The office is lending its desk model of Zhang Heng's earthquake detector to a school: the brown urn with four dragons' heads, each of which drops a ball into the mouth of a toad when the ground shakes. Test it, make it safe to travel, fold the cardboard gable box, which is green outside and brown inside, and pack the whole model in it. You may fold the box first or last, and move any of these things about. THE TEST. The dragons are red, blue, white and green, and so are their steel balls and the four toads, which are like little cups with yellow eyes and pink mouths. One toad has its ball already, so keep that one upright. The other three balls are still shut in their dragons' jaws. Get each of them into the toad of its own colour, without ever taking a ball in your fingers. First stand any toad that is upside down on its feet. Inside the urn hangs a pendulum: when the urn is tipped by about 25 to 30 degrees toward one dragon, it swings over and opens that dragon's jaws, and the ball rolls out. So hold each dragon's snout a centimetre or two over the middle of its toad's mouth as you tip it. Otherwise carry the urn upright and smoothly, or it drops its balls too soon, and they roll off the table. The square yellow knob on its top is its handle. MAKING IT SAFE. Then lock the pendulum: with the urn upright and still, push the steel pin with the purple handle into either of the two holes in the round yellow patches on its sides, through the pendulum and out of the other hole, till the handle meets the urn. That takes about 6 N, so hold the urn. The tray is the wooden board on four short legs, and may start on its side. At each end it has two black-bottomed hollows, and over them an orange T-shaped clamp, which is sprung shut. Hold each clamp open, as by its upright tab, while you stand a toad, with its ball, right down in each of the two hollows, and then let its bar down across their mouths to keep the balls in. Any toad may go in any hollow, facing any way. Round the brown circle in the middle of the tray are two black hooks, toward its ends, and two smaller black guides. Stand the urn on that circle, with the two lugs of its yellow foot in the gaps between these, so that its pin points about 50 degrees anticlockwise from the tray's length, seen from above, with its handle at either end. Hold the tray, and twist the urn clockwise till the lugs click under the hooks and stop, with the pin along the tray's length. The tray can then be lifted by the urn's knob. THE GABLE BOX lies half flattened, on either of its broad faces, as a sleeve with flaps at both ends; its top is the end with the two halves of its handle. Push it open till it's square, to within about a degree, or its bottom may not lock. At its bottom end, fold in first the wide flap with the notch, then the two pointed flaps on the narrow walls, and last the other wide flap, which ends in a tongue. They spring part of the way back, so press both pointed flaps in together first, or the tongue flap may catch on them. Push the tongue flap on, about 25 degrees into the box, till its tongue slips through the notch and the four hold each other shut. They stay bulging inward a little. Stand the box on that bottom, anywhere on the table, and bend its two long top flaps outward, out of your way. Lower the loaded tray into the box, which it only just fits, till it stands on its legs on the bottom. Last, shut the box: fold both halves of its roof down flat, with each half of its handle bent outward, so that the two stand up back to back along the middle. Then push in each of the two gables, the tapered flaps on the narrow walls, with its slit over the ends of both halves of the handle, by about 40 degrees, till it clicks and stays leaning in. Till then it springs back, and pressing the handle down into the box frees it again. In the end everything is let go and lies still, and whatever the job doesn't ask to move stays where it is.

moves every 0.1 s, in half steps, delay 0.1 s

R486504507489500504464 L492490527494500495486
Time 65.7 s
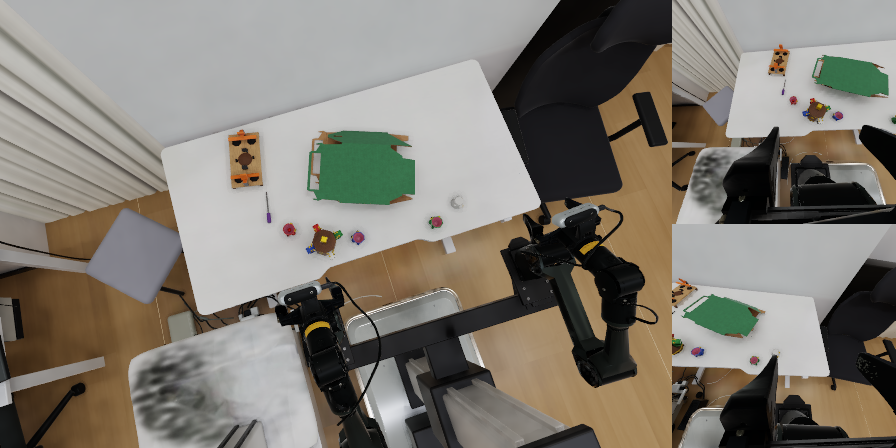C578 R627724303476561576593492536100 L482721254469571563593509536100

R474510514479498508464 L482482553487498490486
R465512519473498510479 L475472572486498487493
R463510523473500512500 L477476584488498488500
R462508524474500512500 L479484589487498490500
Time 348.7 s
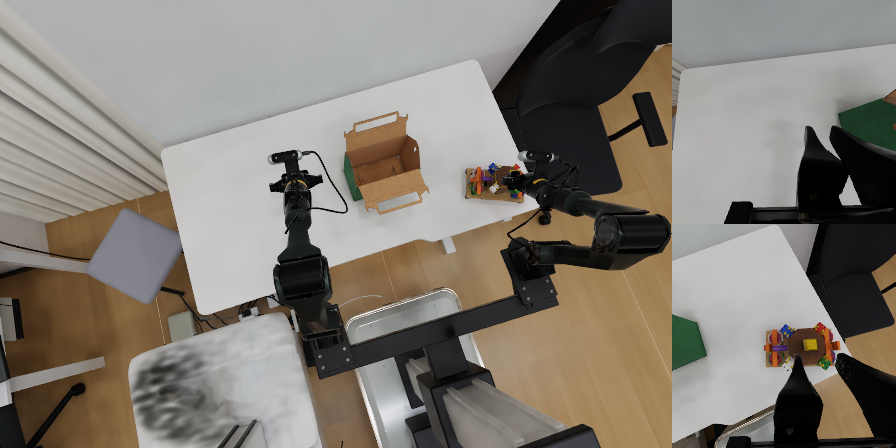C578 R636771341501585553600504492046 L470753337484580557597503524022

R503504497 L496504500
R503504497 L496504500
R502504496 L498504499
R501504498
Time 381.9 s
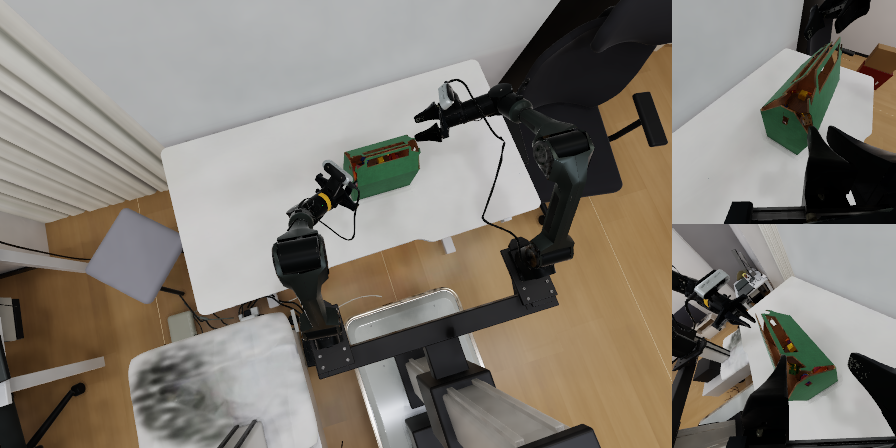C578 R558752368414549484508544590085 L510756335552556565579497439014

R489448495537480477506 L483502512513490548500
R487452494537480477500 L483502512508492550500
R484456491537480477500 L483504512505494551500
R480470486536478475500 L483504512499496550500
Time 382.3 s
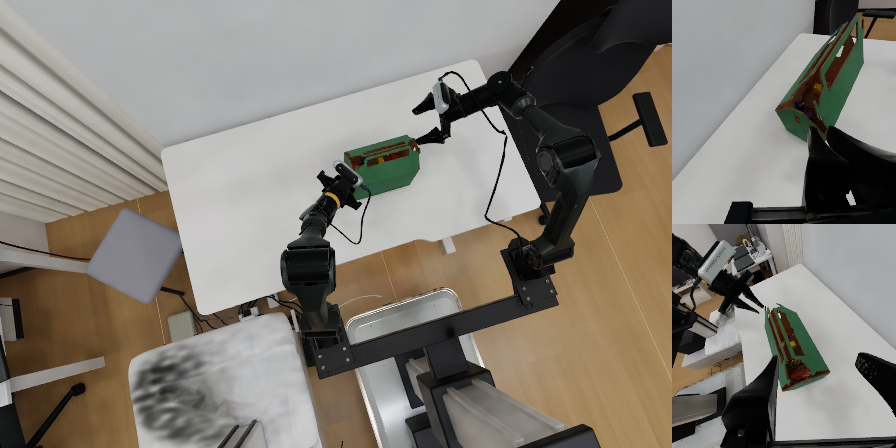C578 R557744366424562482497524597098 L509755336533562572579523444014

R476484480532478473500 L483502514494496550500
R474510479529476471500 L481496518484498543500
R475532482523478469500 L483494518478498538500
R485528495516486479500 L488496512482498525500
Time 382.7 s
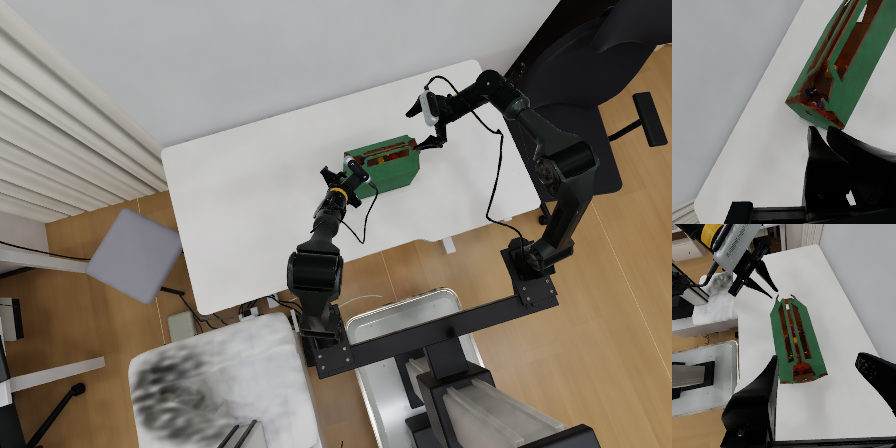C578 R554743360437576481482510598098 L507755338514571569572541443014

R487532500514490480500 L491498509484498517500
R490526507508496488500 L495500506487502505500
R490532507508496488500 L497498507484504501500
R488532503509494486500 L497502507480508500500
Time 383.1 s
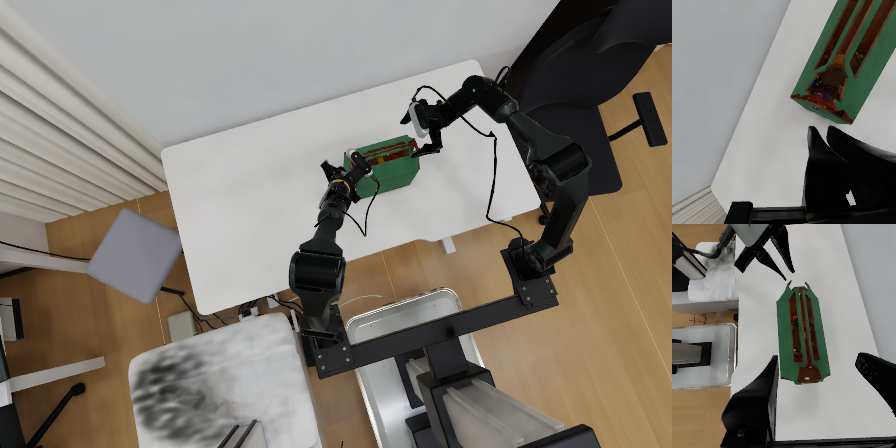C578 R553746358448583481474506596098 L506754340507577563569543441014

R487532505510494487500 L499504506478508499500
R490522508506498492500 L497506507473510487500
R493514515503502497500 L494508508471510482500
R492508516 L500508504475512482500
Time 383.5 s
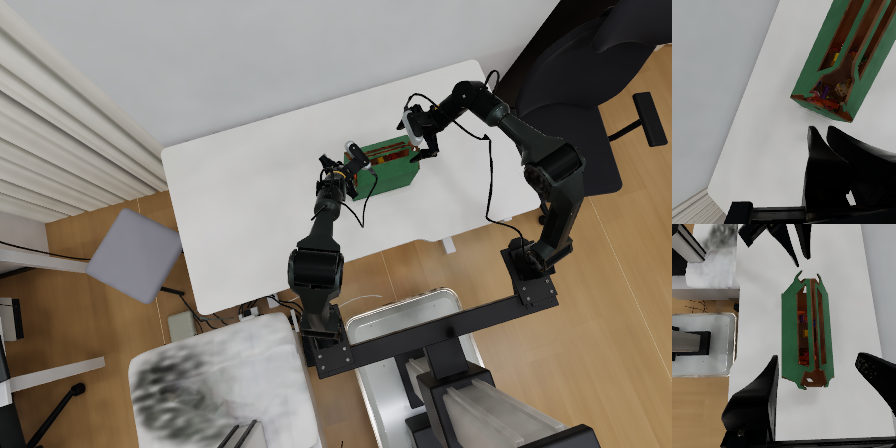C578 R552749356454587480468505595098 L504753342511583555568534435014

R495508515502506501500 L503508503479512475500
R495508515502506501500 L505508504480516467500
R495508515 L504506506486520458500
R496506514 L505502509490520454500
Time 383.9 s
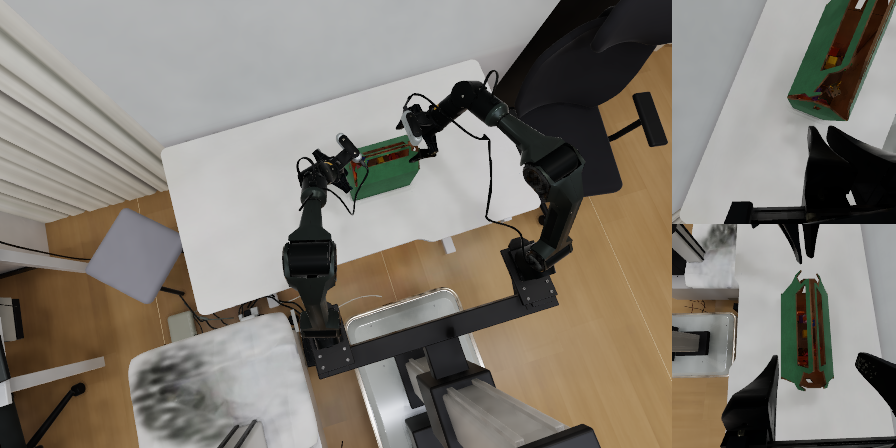C578 R552750356454587481469504595098 L502753344526586545568517429014

R498504510 L509500504495516467500
R499500506 L513500501498510481500
L514502498497508492500
L513504500496506494500
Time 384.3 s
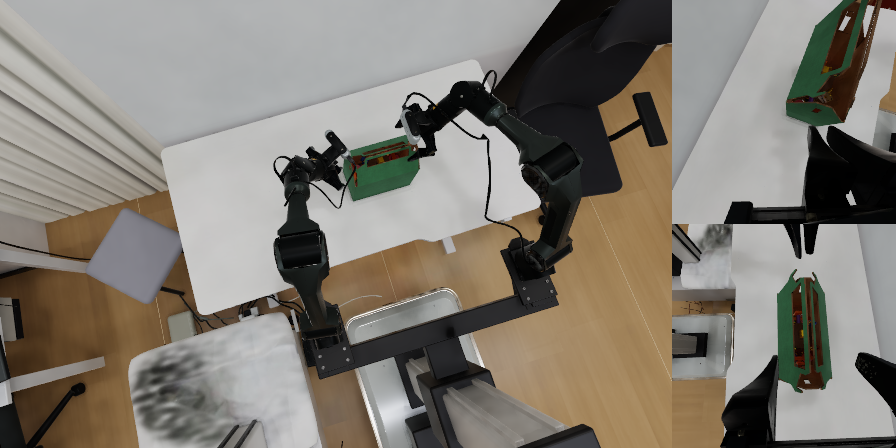C578 R551750357454587482470504595098 L500753345540581542566506425014

L512504499498504495500
L509504500497504497500
L507504499
L505502498
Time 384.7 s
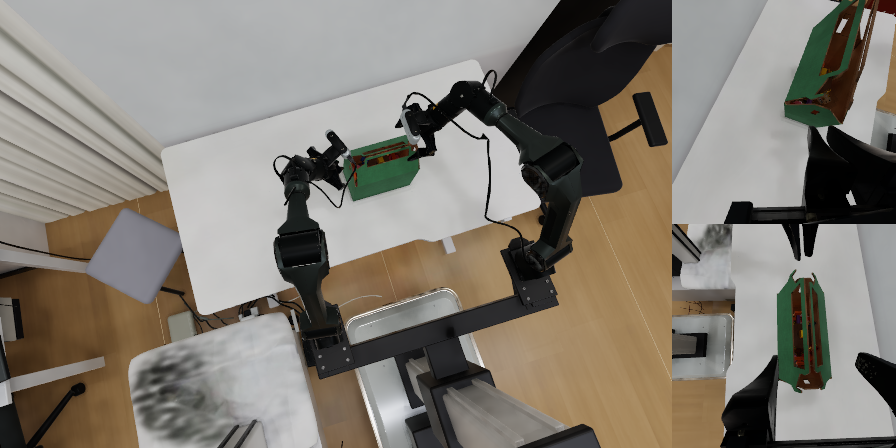C578 R551750358453587482470504595098 L501753346542581541566504425014

hold
hold
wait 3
R487524499
R476546495
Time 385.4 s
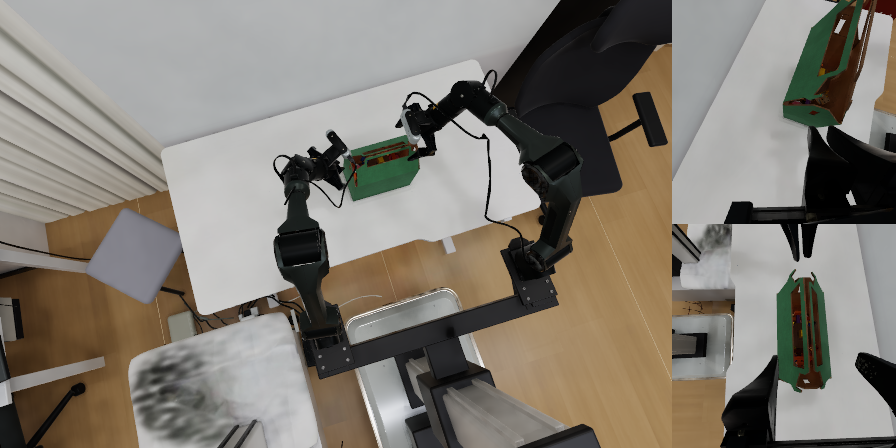C578 R551751358453587482471504596098 L502754345543581540565503424014

R464564492
R460568486
R469550481
R482528483497498501494
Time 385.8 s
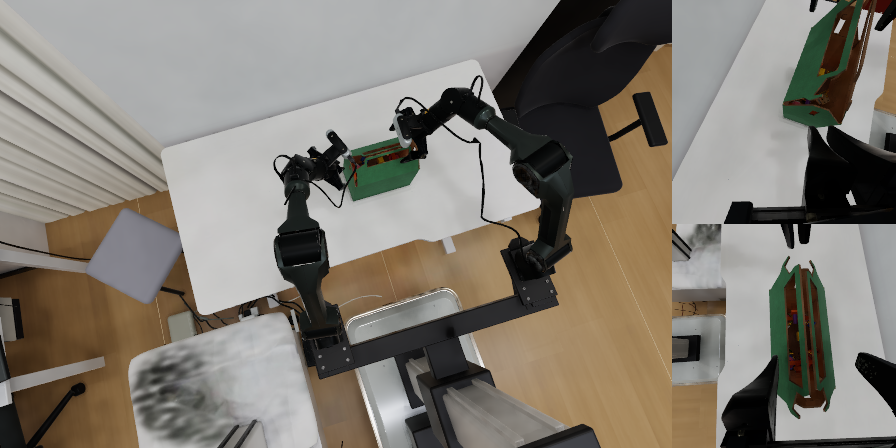C578 R547759359454587484473503596098 L502754345543581540565503424014

R491514485497498501494
R495510487497498501488
R495510487498498499488
R495512487498496499488
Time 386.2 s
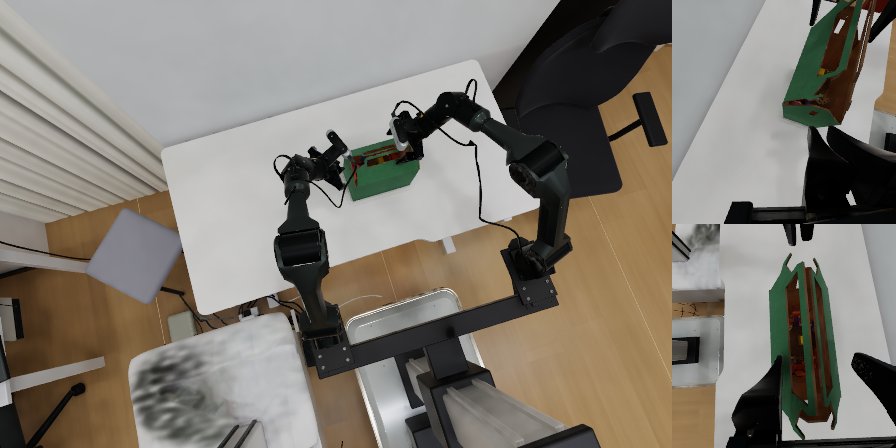C578 R546762358453587484473503596085 L502754345543581540565503424014

R497514488498496499488
R498516490498498499488
R496516489498498499488
R496518489499496502488
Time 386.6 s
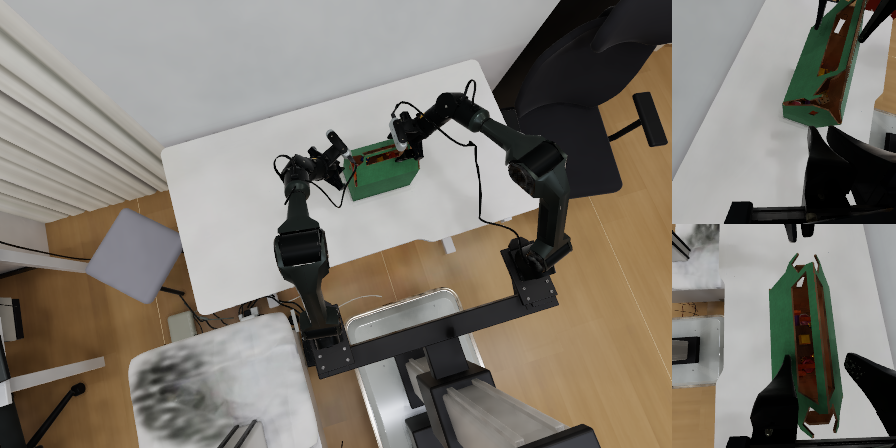C578 R546763358454587483473504596067 L502754345543581540565503424014

R496520489499496502488
R496520489500496500488
R496522489498498499488
R496524489498498499488
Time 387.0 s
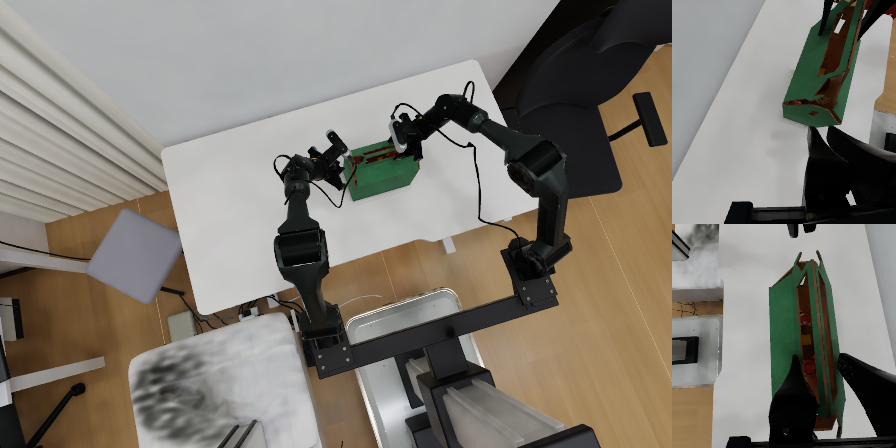C578 R546764358453587483473504596048 L502754345543581540565503424014

R498524490500498500488
R496524489500498500488
R496526489500498500488
R495526491498496499488
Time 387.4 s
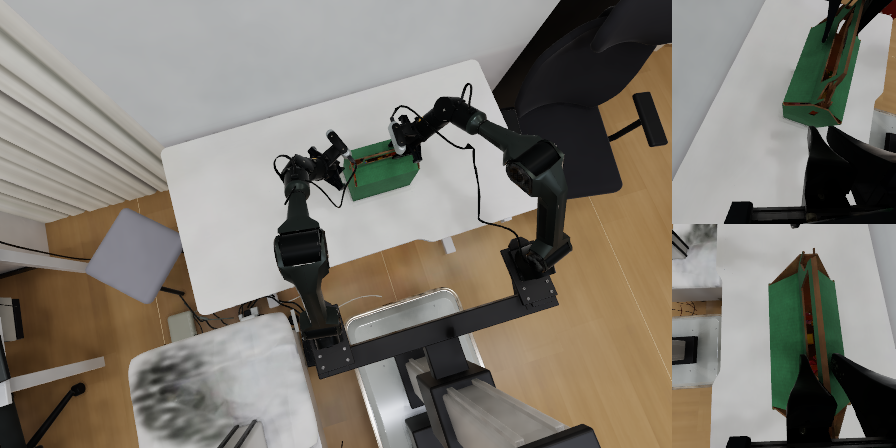C578 R546767358453587483473504596030 L502754345543581540565503424014

R495524491499496502489
R495520491499498502492
R496518494
R496518494
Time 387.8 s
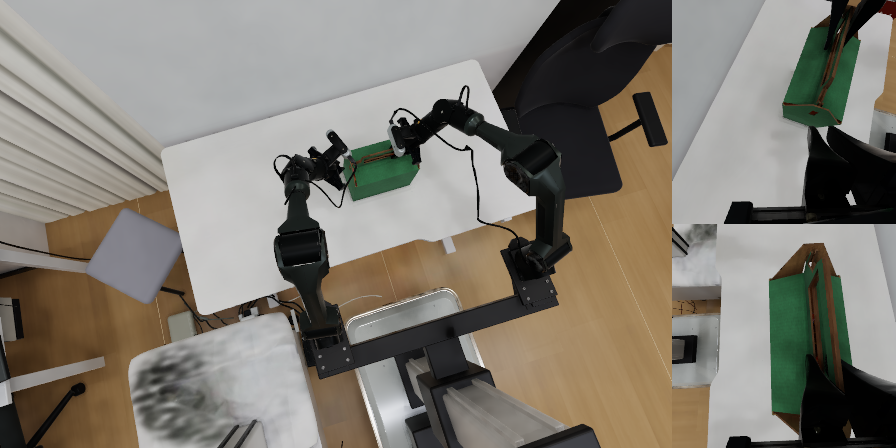C578 R546770357454587483472504596016 L502754345543581540565503424014

R496518494
R496516494500498500494
R497516492500498500494
R498512495500498500495
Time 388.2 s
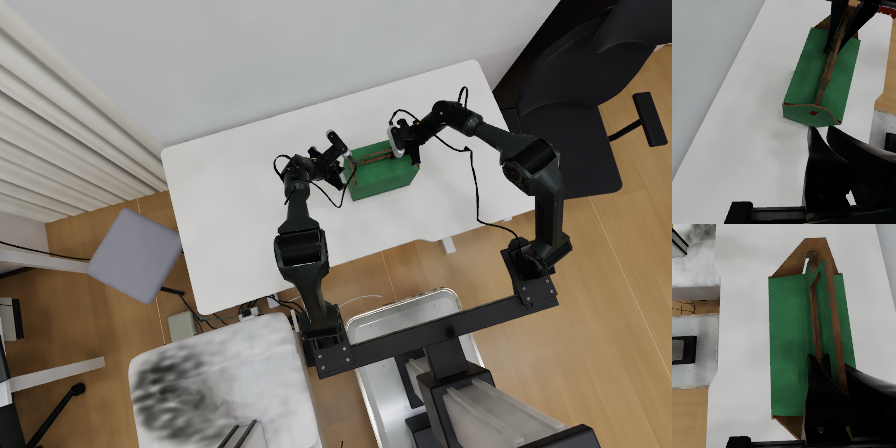C578 R546772357454587482472505596011 L502754345543581540565503424014

R497506497
R497506497
R496504498
R496502498
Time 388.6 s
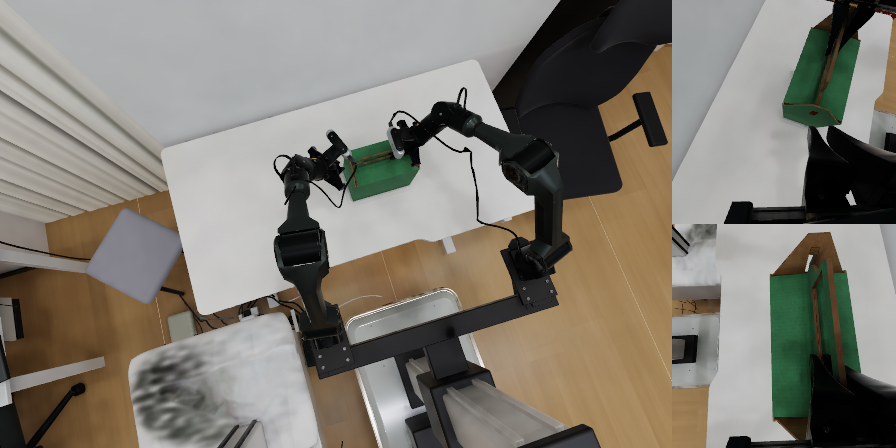C578 R546773357454587482472505596006 L502754345543581540565503424014

R496502498
hold
hold
hold
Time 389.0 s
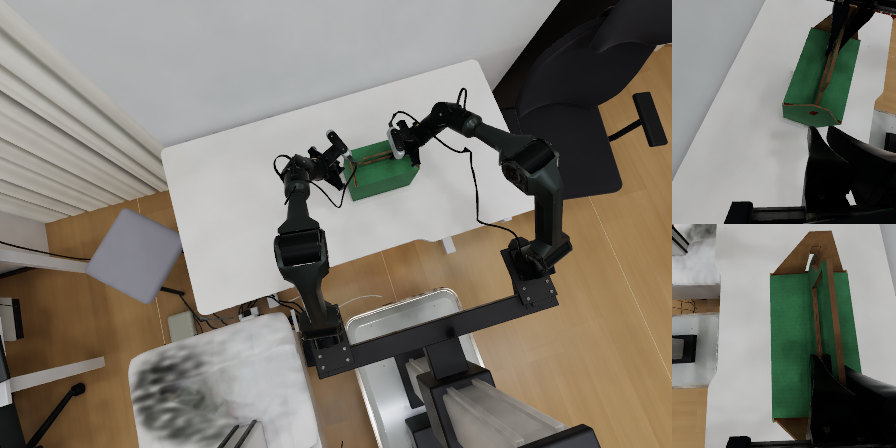C578 R546773357454587482471504596006 L502754345543581540565503424014

R499500502500500500514
R500500500500500500514
R501500498498500499507
R501500494
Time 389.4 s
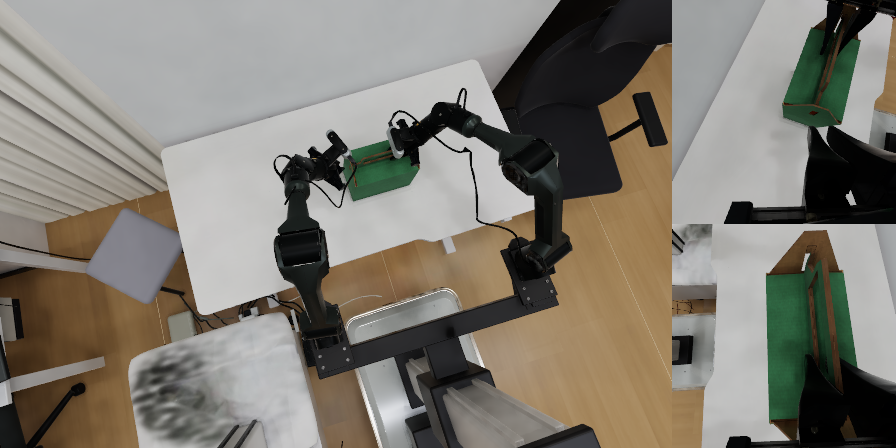C578 R545773358453587484472503596019 L502754345543581540565503424014

R501500494
R502498496
R515458500
R529418504
R550392510503498503495
R567380522507498508495
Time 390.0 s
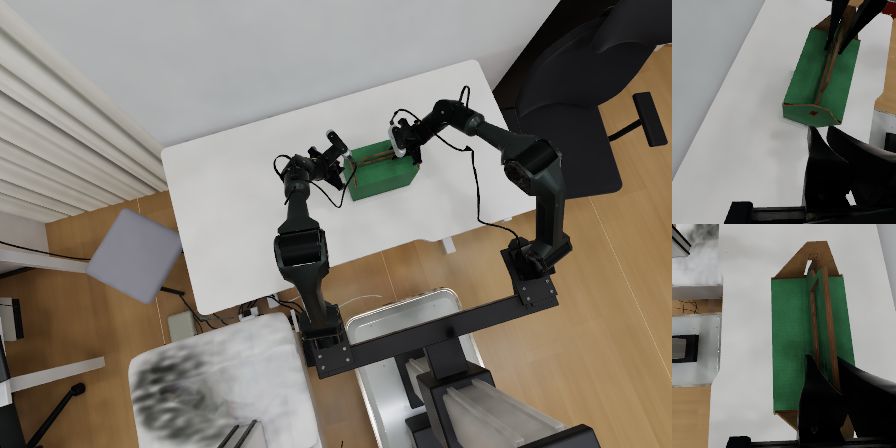C578 R547768357453587482471505596018 L502754345543581540565503424014

R581412529508500510500
R586452524505498509500
R577480515501498507500
R559500510496498505500
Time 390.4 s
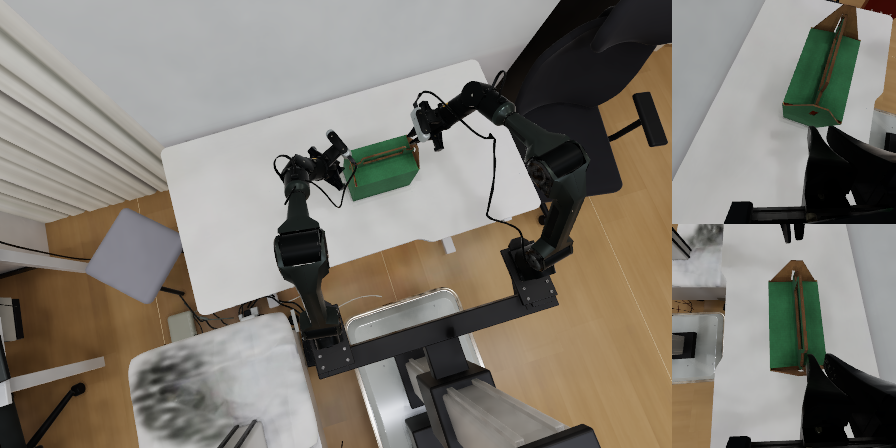C578 R559755363449585486472499596015 L502754345543581540565503424014

R542510504494498504500
R533514500494498504500
R528520497494498504500
R524522496493498501500
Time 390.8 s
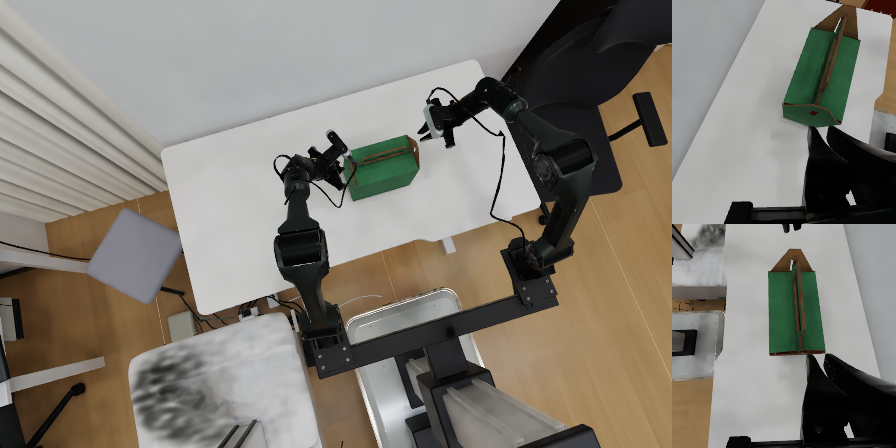C578 R565756365447583485472499596015 L502754345543581540565503424014

R521520497493498501500
R518518495493498501500
R518516495493498501500
R518516495494500499500
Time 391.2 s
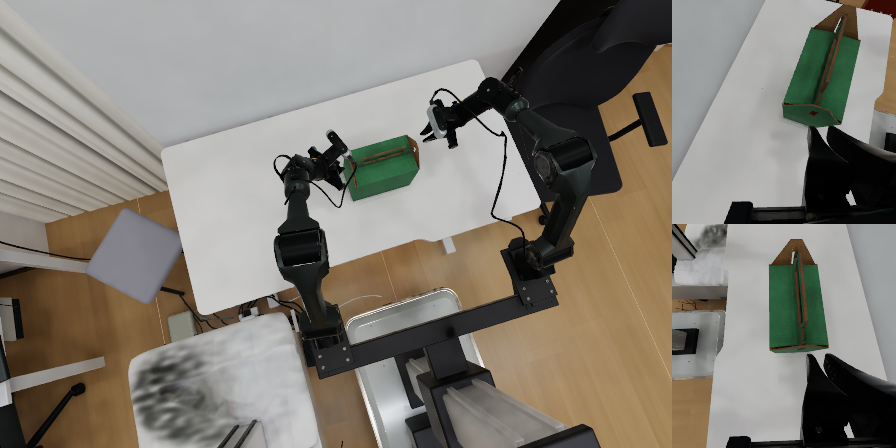C578 R568759366446583483471501596015 L502754345543581540565503424014

R518514495494500499500
R513510495
R510506493
R508504493
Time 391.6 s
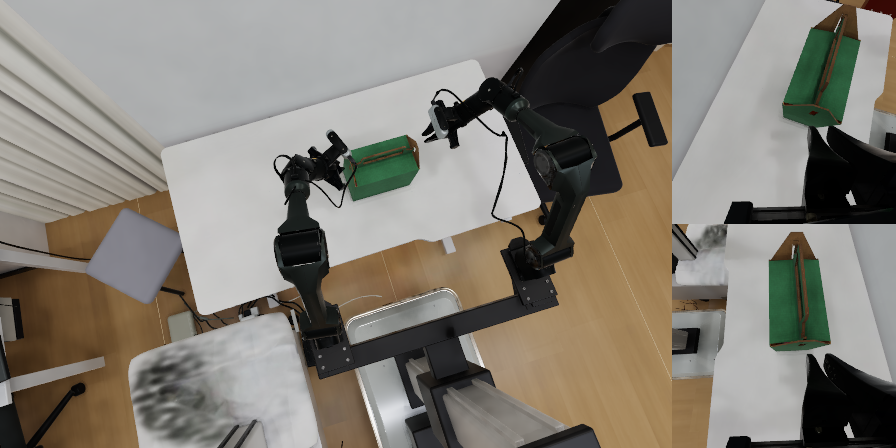C578 R569760366447583483472502596015 L502754345543581540565503424014

R508502493
R508502493
R506502492
R505502494
R503502495
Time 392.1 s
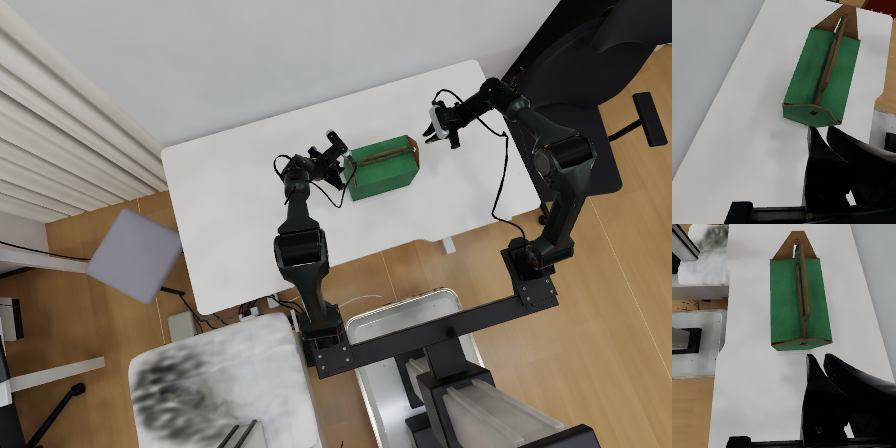C578 R570761366447583482471503596015 L502754345543581540565503424014

hold
hold
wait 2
R491516496 L512518508
R481534489 L525534514500502500500
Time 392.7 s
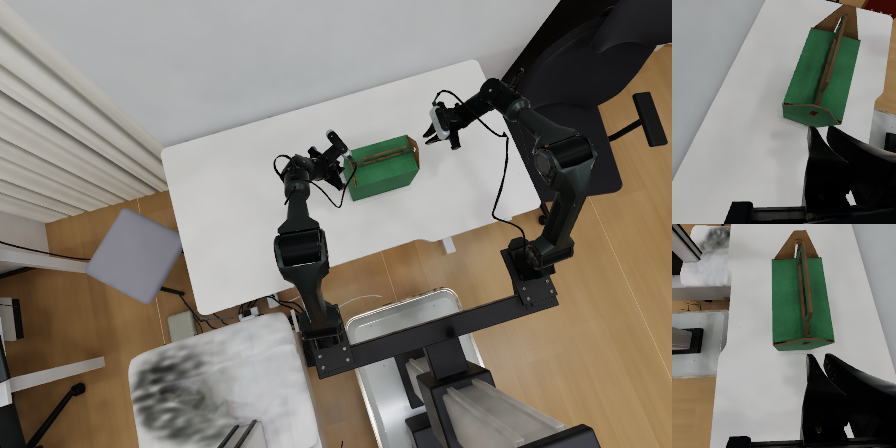C578 R570761365447582481471504596015 L502754345543581540565503424014

R475534488 L529534518
R470528493 L529524518
R471514496 L524508515
R472506498 L521500512
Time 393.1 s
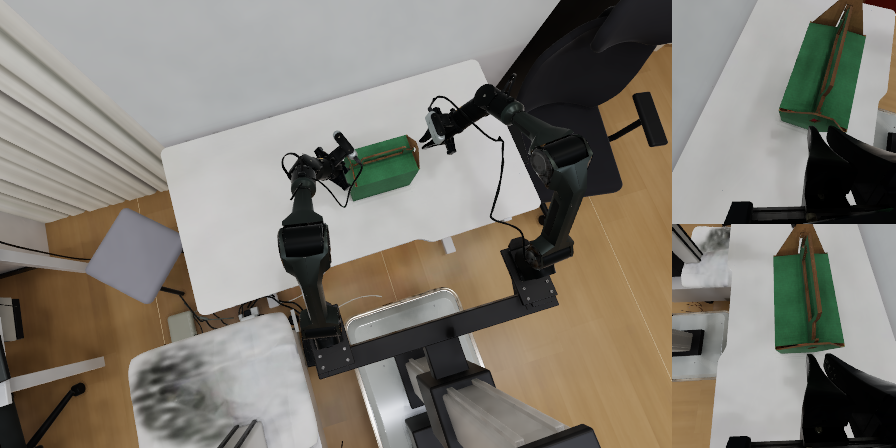C578 R568765363447582480471505596015 L506759347543582539563503423014

R475504497 L519498511
R475504497 L519498511
R474504499 L519500511
R474504499 L522500510
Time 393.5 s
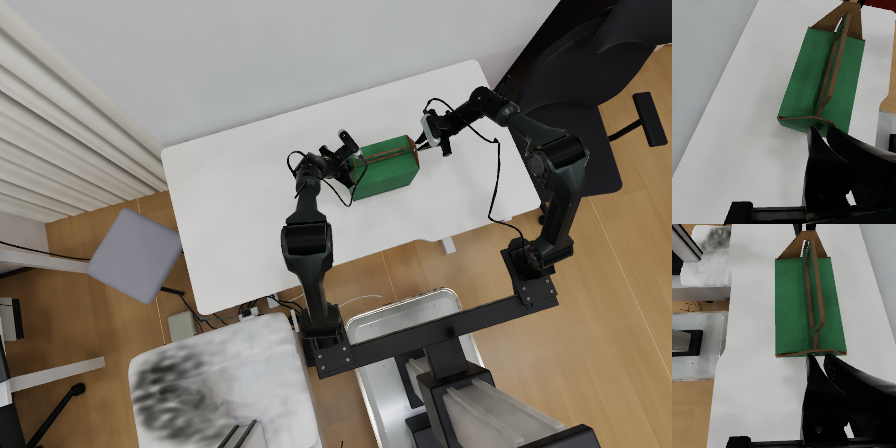C578 R565766362447582480470504595015 L510759348543581539563504423014

R471504500 L522502510
R471504500 L520504509
R471506500 L520508509
R470508499 L518510508
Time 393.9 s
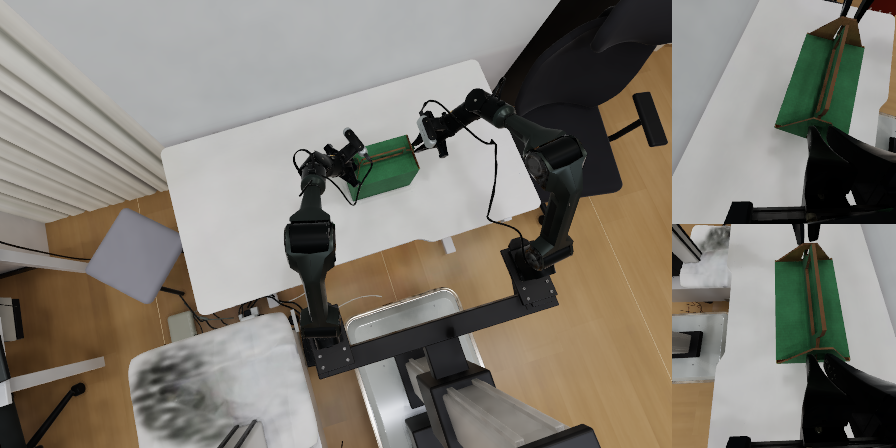C578 R562767361447582480471505595015 L513759350543581539563504423014

R473506501 L513508506
R480504504 L506504505
R484502506 L505502503
R487500505 L505502503
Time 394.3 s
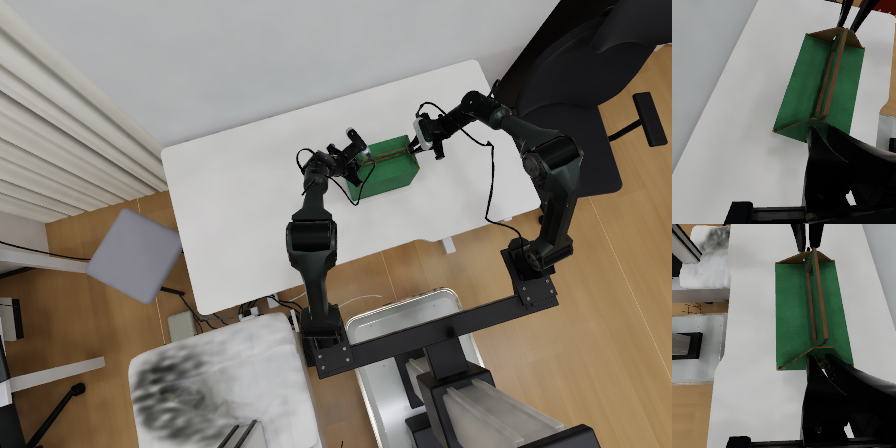C578 R560768360447582479470505595015 L514760350543581539563504423014

R499482511 L495486496
R511464514 L486468487
R527444517504500502540 L472448479501500498540
R541426517504500502540 L461430471501500498540
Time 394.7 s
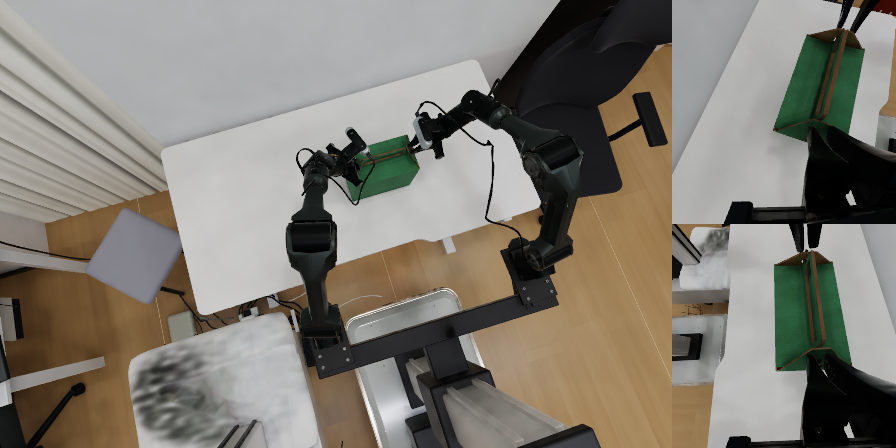C578 R560766360447582479471505596022 L514758350543581540564504423022

R551416519504500502530 L455424464498500499531
R553412520503500499510 L452424460498498499511
R538438513 L467448467
R522464506 L481474478
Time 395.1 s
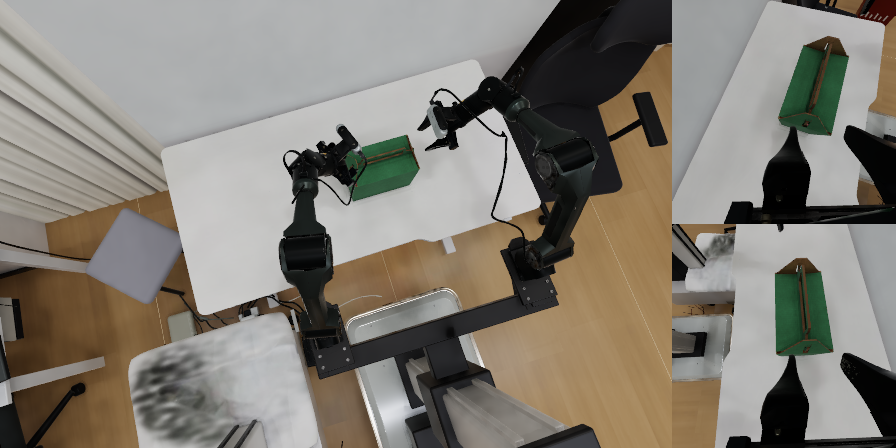C578 R567755363446581480471504596059 L507746346543580541564505423059

R510482502 L493492486
R505486503 L496496489
R505486504 L496496489
R505486504 L496496489
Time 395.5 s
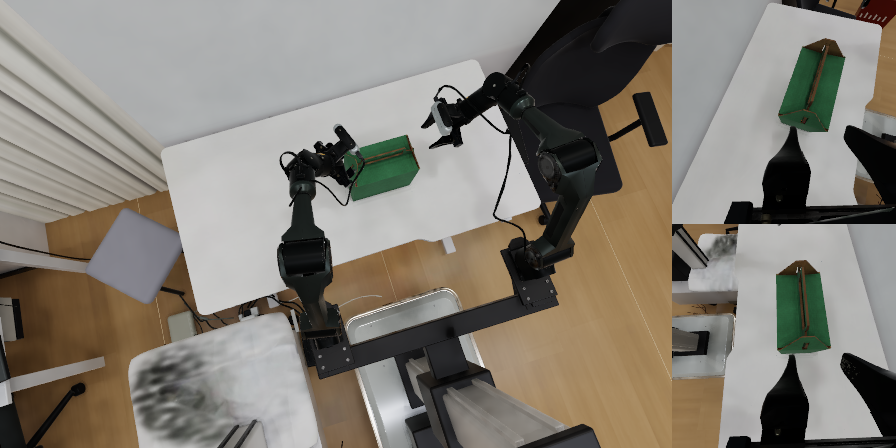C578 R569753363446582479471505595059 L506744345543581541564505423059

R503488503 L495496491
R503492503 L497496497
hold
hold
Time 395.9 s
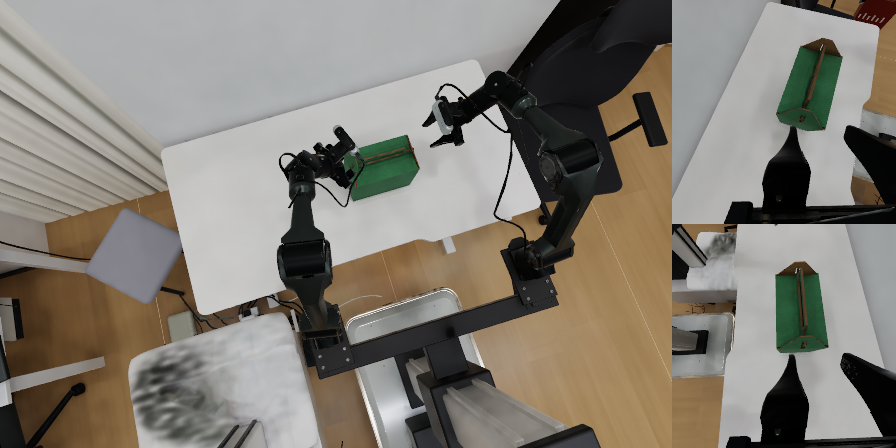C578 R569752364446582480471504596059 L506744344544581540564504423059

hold
hold
hold
hold
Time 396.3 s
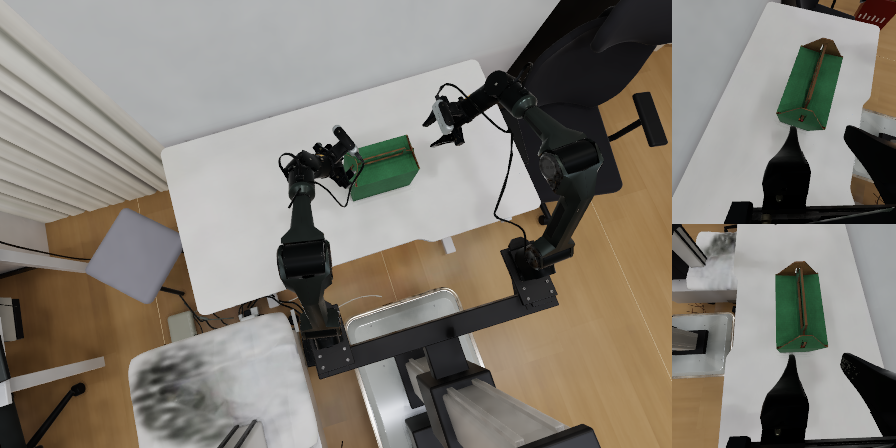C578 R569752364446582480471504596059 L506744344543581540564504423059

hold
hold
hold
hold
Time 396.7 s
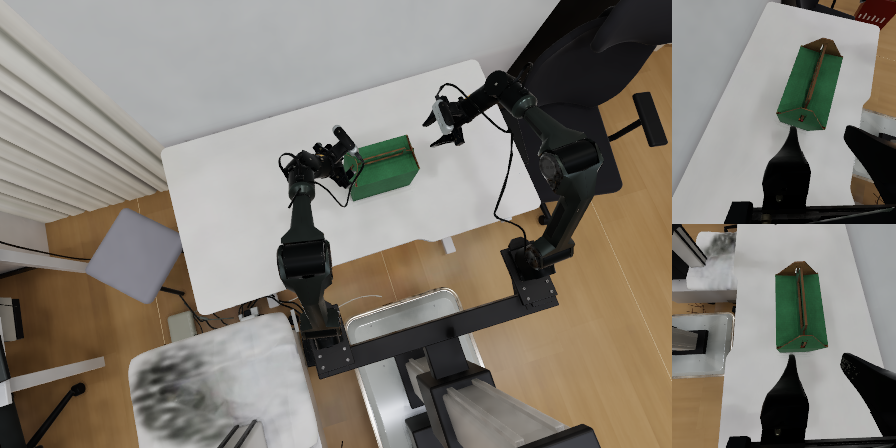C578 R569752364446582480471504596059 L506744344543581540564504423059

hold
hold
hold
hold
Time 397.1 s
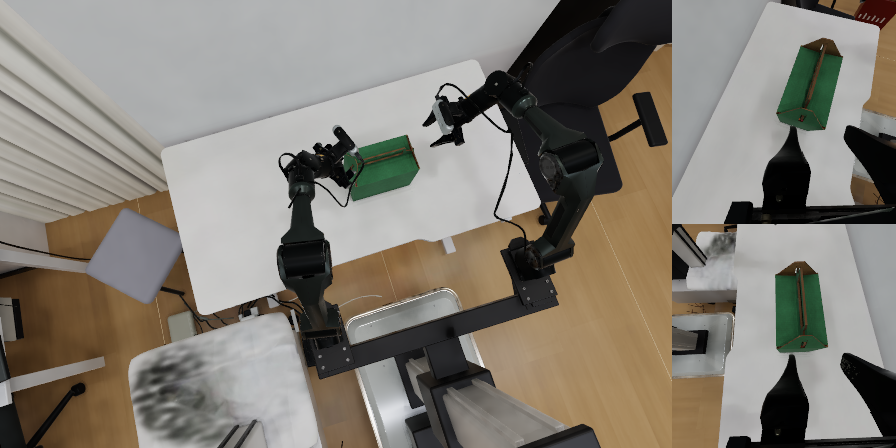C578 R569752364446582480471504596059 L506744344543581540564504423059

done
